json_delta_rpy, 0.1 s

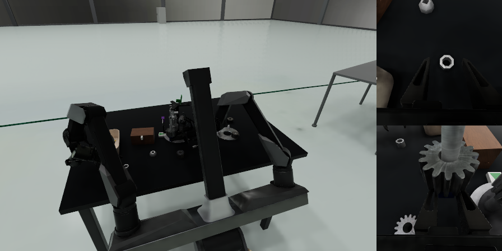R 322 80 77, 26 92 -31, 96 -27 2, 22. L 244 346 57, 11 -81 -57, -99 -12 -2, 45. Camera -512 246 680, 81 -25 -53, -29 -96 0

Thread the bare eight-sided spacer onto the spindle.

{"right": {"grip": 0.00}, "left": {"position": {"x": -0.8, "y": 2.3, "z": -1.0}, "rotation": {"roll": 0.0, "pitch": 0.0, "yaw": -0.2}, "grip": 0.47}}
